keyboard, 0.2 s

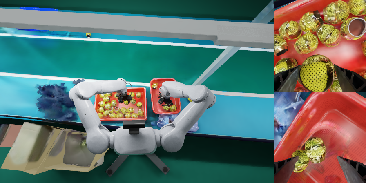R 242 1204 319, 11 98 -20, -63 22 75, 66. L -104 1195 335, 14 96 -24, -93 21 28, 54. Camera 1310, -1 94 34, 100 1 0

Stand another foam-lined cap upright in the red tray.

R> d4 f2 s1 k1 q1 l1 L> x29
